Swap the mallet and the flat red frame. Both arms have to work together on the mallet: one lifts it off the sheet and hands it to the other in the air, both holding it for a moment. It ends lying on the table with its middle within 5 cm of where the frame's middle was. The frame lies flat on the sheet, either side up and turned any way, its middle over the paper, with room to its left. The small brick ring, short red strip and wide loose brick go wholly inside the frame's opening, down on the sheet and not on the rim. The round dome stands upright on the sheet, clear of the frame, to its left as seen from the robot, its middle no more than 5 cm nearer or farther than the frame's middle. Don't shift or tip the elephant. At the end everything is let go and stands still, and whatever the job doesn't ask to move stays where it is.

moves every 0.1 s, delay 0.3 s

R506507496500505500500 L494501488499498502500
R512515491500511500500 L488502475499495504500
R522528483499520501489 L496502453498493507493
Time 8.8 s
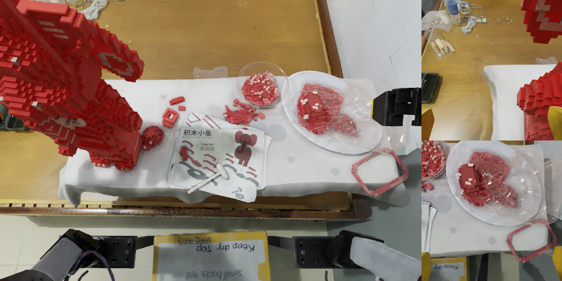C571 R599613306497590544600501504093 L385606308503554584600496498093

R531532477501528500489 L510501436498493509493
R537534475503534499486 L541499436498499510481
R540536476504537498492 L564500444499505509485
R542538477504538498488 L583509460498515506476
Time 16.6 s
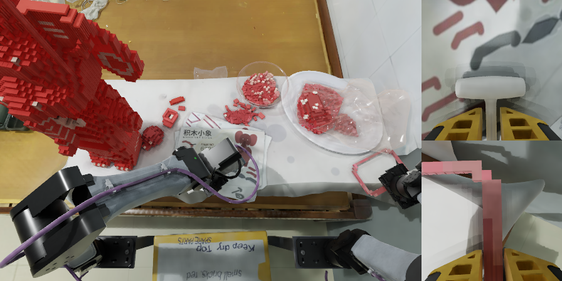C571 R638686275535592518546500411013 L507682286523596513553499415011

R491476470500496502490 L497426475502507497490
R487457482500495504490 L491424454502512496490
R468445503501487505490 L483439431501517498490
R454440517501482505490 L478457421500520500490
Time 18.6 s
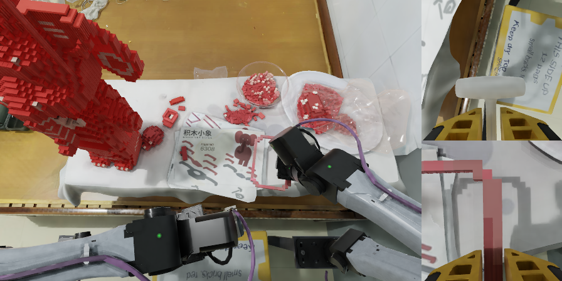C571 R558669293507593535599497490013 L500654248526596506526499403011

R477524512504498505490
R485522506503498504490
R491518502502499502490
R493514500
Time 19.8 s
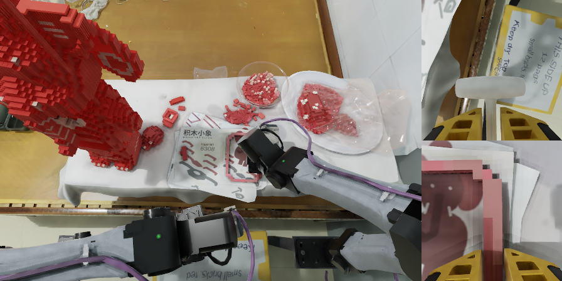C571 R543684301500592540600501499013 L499654248525597506526499404011

R501502498
hold
hold
hold
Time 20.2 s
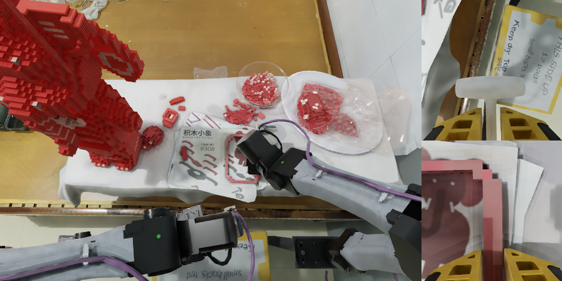C571 R542684300500592540600501500013 L499654248525597506526499404011

hold
R501500500500500500514
R501500500500500500510
R501500499500500500508
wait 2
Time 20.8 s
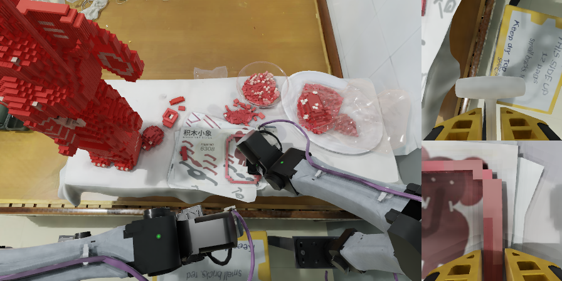C571 R542685300500592539600500500019 L499654248525597506526499404011

hold
R500491501
R500484501
R503466500500500503500 L504499504497497496490
R504447501500501506500 L508497508494493492490
R498439498500499518515 L516494512489488484490
R493443493497497528515 L524488516485483476490
R491455484494494534510 L531482518482480469490
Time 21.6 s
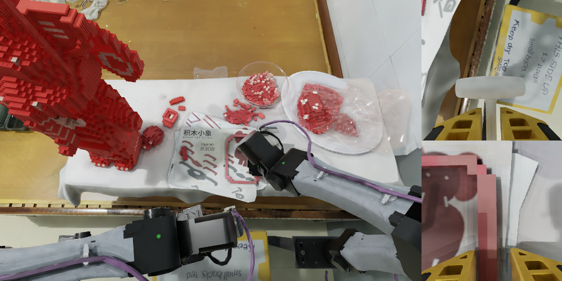C571 R544682299500592539600500499023 L499655248525597506527499404011

R488465476492491536500 L537477517481479465490
R485471471492488537500 L540474518479480464490
R481469471493487540500 L542470520479481462490
R478462475496487542500 L541467522478481461490
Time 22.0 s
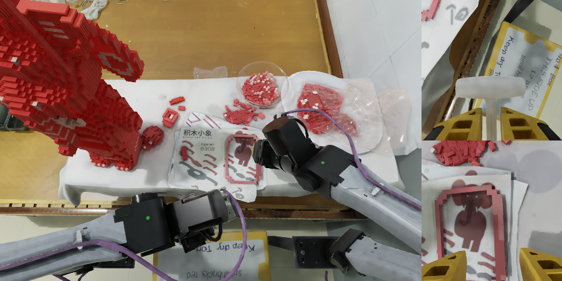C571 R543666300479588542597525496038 L501655254539592501541484410011

R476456477498487544500 L540463524478482460490
R475450478500486545500 L540458525478483460490
R477447478500486546500 L539453528479484459490
R480444476500484547500 L537451529479485459490
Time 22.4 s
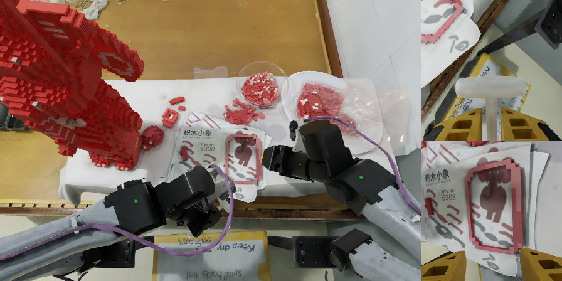C571 R541661292449579535583555496039 L508653261563578497552455427011

R483441474500483547500 L533452531478486459490
R488438472501481544500 L530453533477487460490
R493436470502480542500 L527453534477487460490
R495443472503481534500 L523449534478488460490
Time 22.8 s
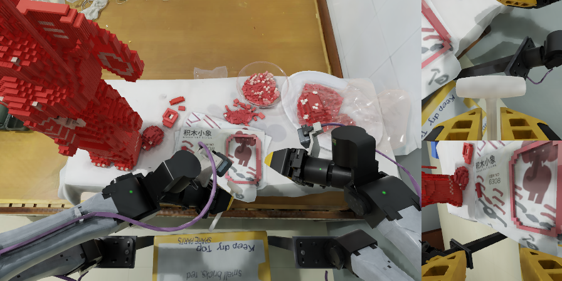C571 R536652287422555530556583495039 L515647269584554499547427450011

R497452473504481527500 L519446534479489459490
R496464478505484518500 L514445533481491459490
R497473484506488512500 L509446532482492460490
R498480487506490508500 L504451524487494466490
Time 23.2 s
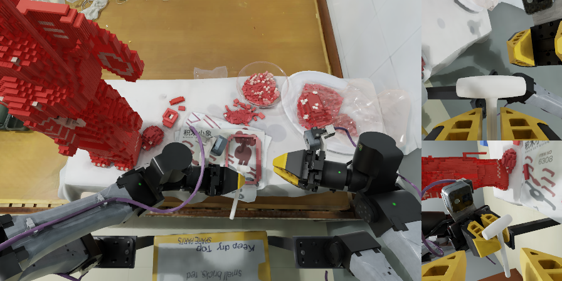C571 R534640282406525522525597495039 L521642280596529506529407478011

R498483489506492506500 L500455519491496471490
R499485490506493505500 L497462512496497478490
R499486491506494505500 L496471510500498485490
R500488492505494504500 L496478509502498489490
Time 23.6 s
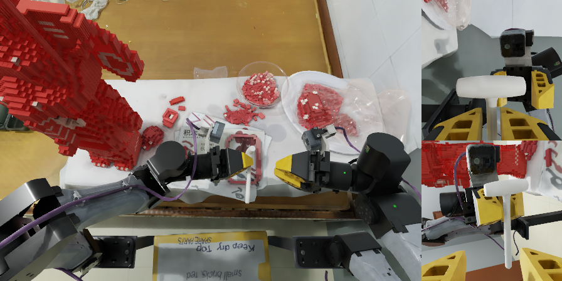C571 R533635279403516516516599496039 L525635288599503512503400500011

R500492494504495503500 L496484509503498492490
R500496496502497502500 L496487509503498493490
R499498498 L496489509503498494490
L497490507503498495490
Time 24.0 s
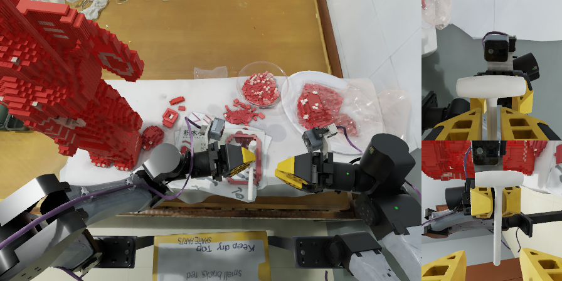C571 R532632278402512513512599500039 L525630289599493513492400504011

L499490503503499496490
L500492501502500497490
L500495501
L501498501
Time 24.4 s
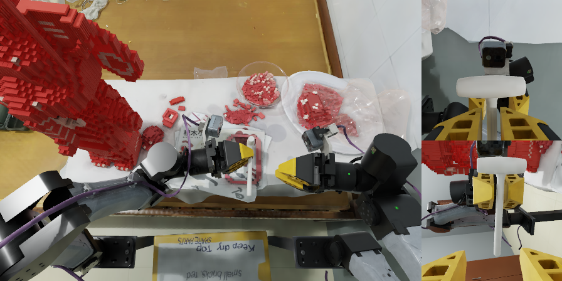C571 R532631277401510511511599503039 L524629291598489514489401503011

hold
hold
hold
hold
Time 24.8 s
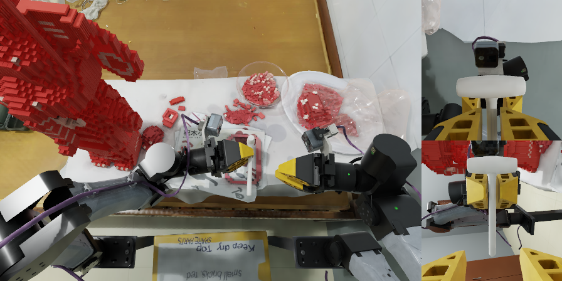C571 R532631277401510511511599502039 L524627291598487514487401502011

hold
R489502502
R478503502500500500500
R468504504
R465502511500503501500
R470500517501506501500
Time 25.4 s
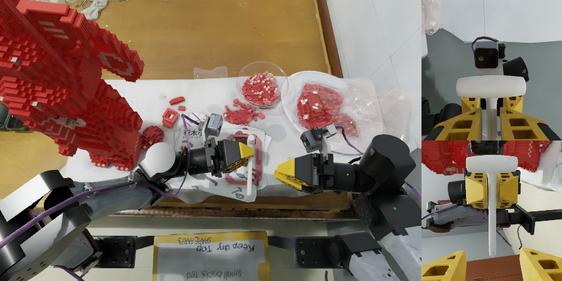C571 R531632276401511510511599502039 L524627291598487514487401502010

R475499518502508501500
R486497517503508501500
R493494513504507501500
R498496512502506501500
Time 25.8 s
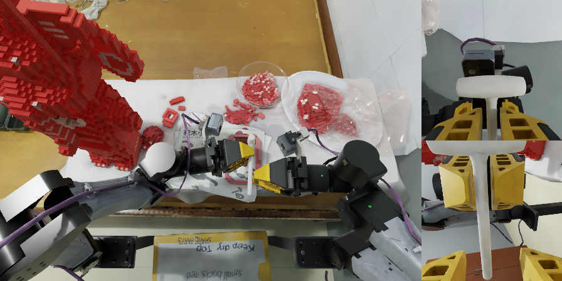C571 R520634275401512504512599500039 L524627291598487514486401502010

R499498509501504501500
R499498507501503500500
R499500506
R499500505501502500461
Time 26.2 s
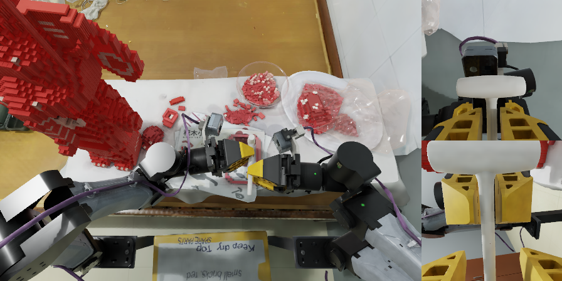C571 R517633277401511508511599501039 L524627291598487514486401502010

R499499503501501500461
R499498501501500500484
R499499501501500500491
R499499501501500500491
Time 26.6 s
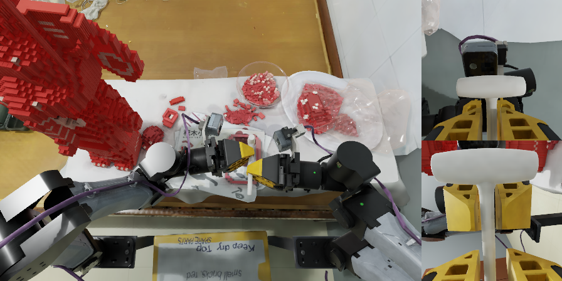C571 R517633278401510510511599501013 L524627291598487514487401502010

R499499501501500500491
hold
hold
hold
hold
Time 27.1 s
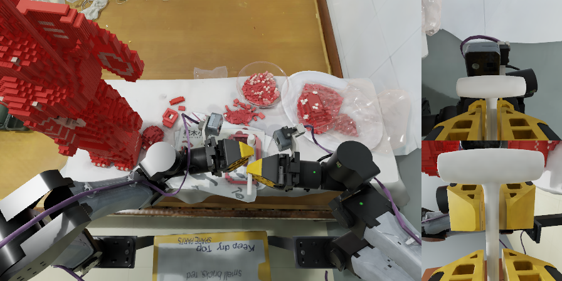C571 R517633279401510510510599501010 L524627291598487515487401502010

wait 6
L500499500500500500526
L500499500500500500526
L500499500500500500520
R502497500
R502497500
R502497500
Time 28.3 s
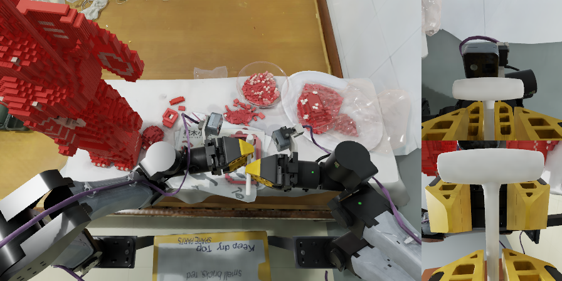C571 R516634279401511510511599501010 L524627291598487515487401502034

R501497499 L488501498
R501497499 L476503496
R507504503503500495491 L461506484501502503500
R513511506507500490491 L448507473502503505500
R522525508512498481491 L452504449505509509500
R528539505514495474491 L460508432507514514500
R536549500515491469491 L467517424507516519500
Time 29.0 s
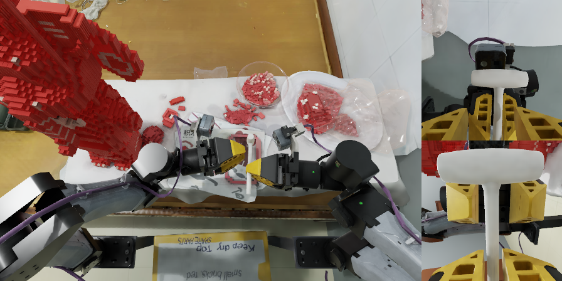C571 R517634280401512512513599504010 L517629291598490517489401504035

R542556495513488466491 L469528423505516523500
R549558489512484464491 L470541424502516527500
R553555484511482464491 L469550427500515530500
R558550481510479464491 L469555432499513532500
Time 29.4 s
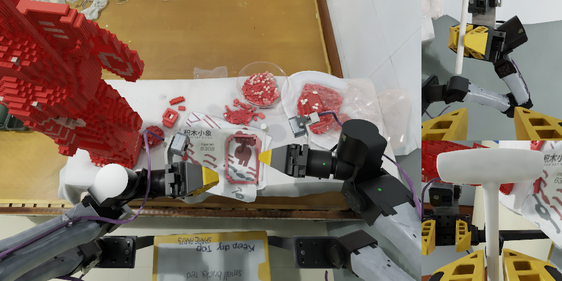C571 R528640289407532519536591523010 L504622273599493508494400494035

R561546479509477464491 L469556437499511532500
R565540477507473465491 L474548454500506528500
R567536476505471466491 L479535470502503522500
R569532475503468467491 L487526489503499515500
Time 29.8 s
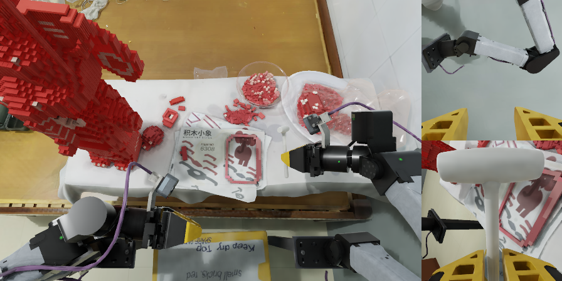C571 R548652293422560519561567542010 L496624248599510490509401488035

R570529474501467469491 L492517499503497509500
R572526473499465471491 L495509503503498505500
R573523474498465472491 L497503502503499502500
R574521474496464473491 L498500500504500500500
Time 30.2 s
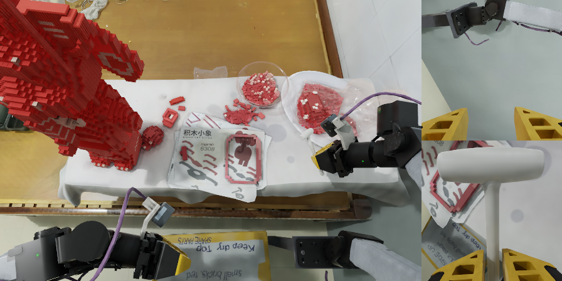C571 R572660296445582516569535563010 L491633237594528483526404489035

R574519475495463474491 L498498500504500499500
R574518476493464476491 L499498500503501499500
R574518478493464477491 L499498499
R562527484493470482491
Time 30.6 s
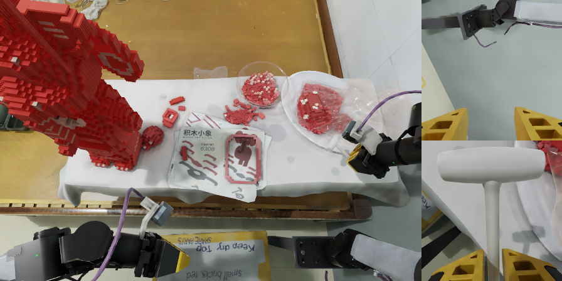C571 R599664296472595511556507583010 L490635238594532485530405489035

R550536490494476486491
R530544494494483493491
R517548495494490498491
R503544491493495502491
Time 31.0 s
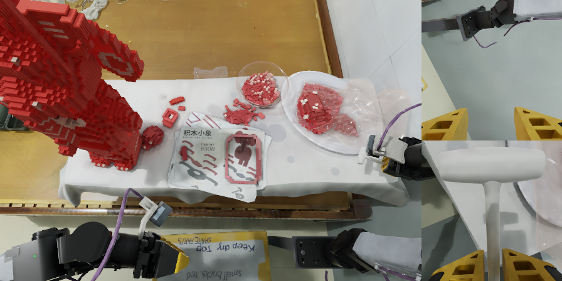C571 R623668294494600505531497595010 L490635238594532486530406486035

R495539487493498504491
R492532485493499504491
R490530483493500505491
R488526482492501506491
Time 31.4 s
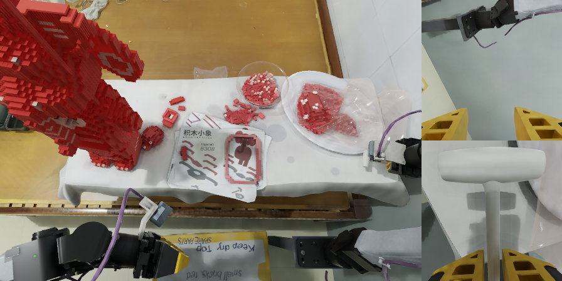C571 R631678298501600506520494598010 L490635238594532486530406486035

R487522480492501506491
R486519480492501506491
R485518479491501507491
R485517478491501507491
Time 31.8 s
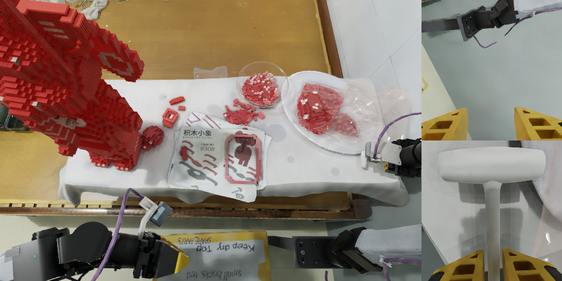C571 R632681299503600507518493598010 L490635238594532486530406486035

R484517478491501507491
R486515480492501506491
R490509485494501505491
R494503491496501503491
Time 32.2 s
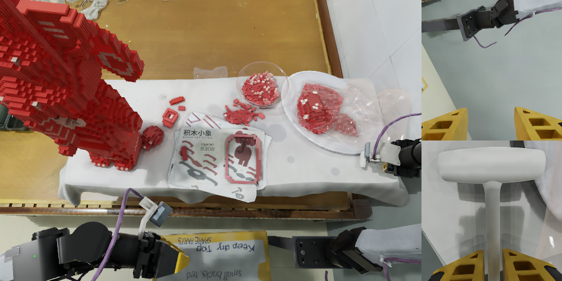C571 R632683298502600506518494598010 L490635238594532486530406486035

R495501494497501502491
R495500495497501502491
R496500496
R497500498
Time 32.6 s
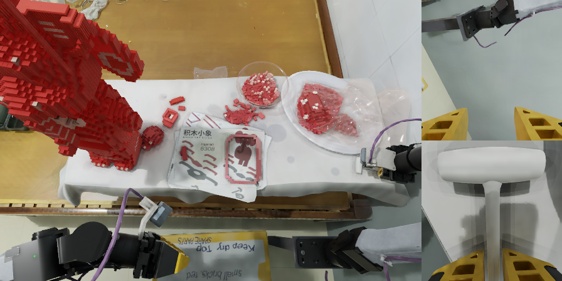C571 R630686295499600502519498598010 L490635237594532486530406486035

hold
hold
hold
hold
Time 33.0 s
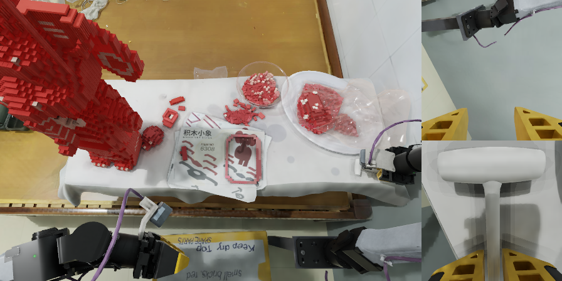C571 R629686293498600499519501598010 L490635237594532485530406486035

hold
hold
hold
hold
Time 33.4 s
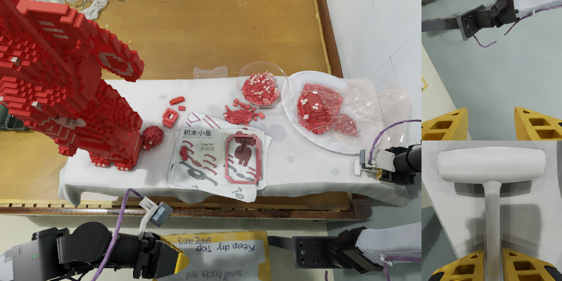C571 R629686293497600499520501598010 L490635237594532485530406486035

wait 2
R501499501501499500526
R501499501501499500526
R501499501501499500520
hold
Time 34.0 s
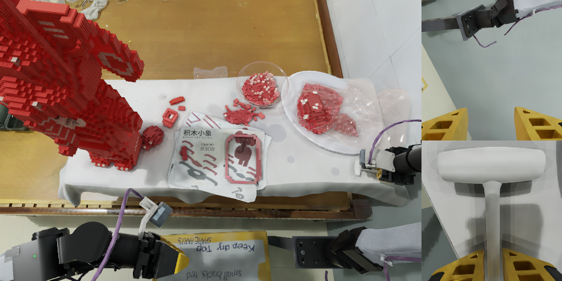C571 R629686293497600499520502598012 L490635237594532485530406486035

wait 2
R500492502
R500484502
R500465501
R501447502
R489430506503501500500
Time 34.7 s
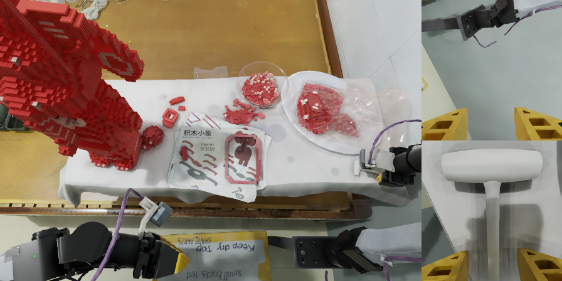C571 R629686293497600499520502598034 L490635237594532485530406486035

R475423508503502501500
R448443513503507506500
R428465517503513511500
R416485521504518515507
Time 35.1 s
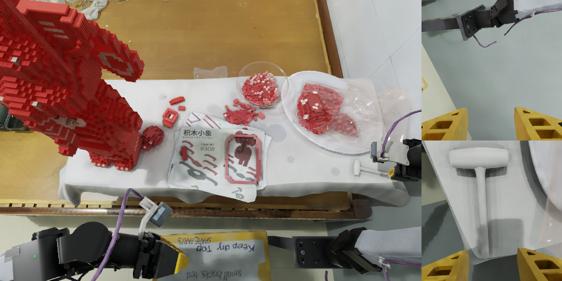C571 R630672296499600501520499598034 L490635237594532485530406486035

R416492525506522515507
R417495527507525515507
R418496529509526515500
R421495536511527515506
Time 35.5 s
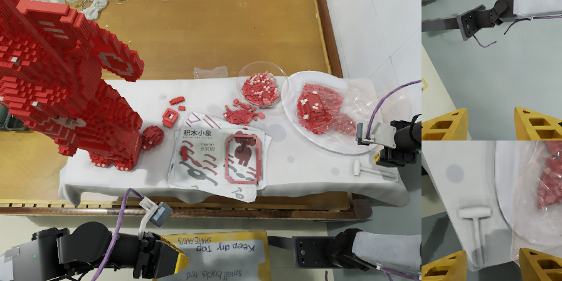C571 R610661303494600504523498597039 L490635237594532485530406486035

R421494541512527515500
R421493544513527515505
R421493545513527516500
R421494547513527517505
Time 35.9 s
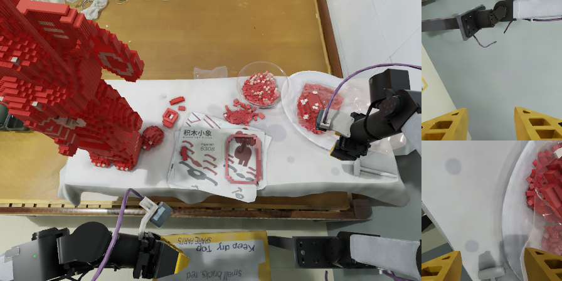C571 R584661309485599507539499592047 L490635237594532485530406486035

R420494550512527517500
R419490554514527517505
R419484559516527516500
R420481560517527517505
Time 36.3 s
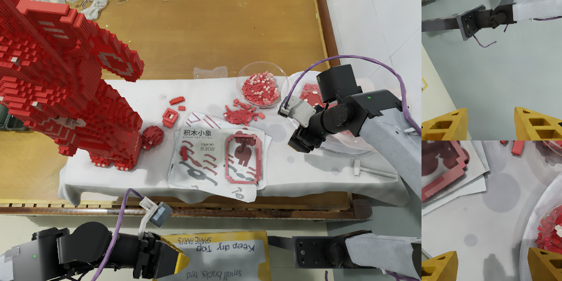C571 R560662315478596516555499584053 L490635237594532485530406486035

R420479560517527517500
R420480558516526517506
R419479557516526517500
R418479556516525517505
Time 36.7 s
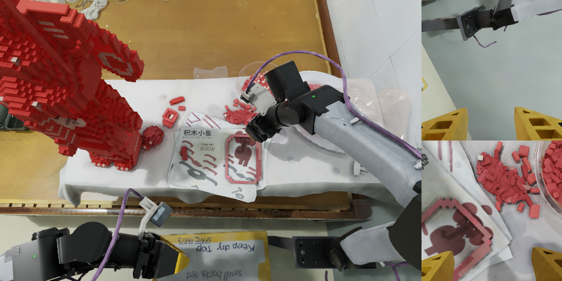C571 R535664325473593525569501572059 L490635237594532485530406486035

R418479555516525517500
R420486553515524517505
R423493551514523517500
R435510544512518514500
